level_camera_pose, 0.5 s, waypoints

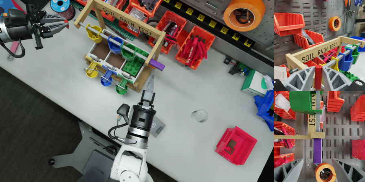R 56 630 142, 25 0 97, 0 -100 0, 44. L -235 586 330, 95 20 26, 26 2 -97, 10. Camera 921, 0 98 18, 100 0 0
R514658285525500597500400500044 L441647333595520526526502403010

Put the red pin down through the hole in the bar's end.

R514658286525500597500400500045 L445643340596500527527500404000
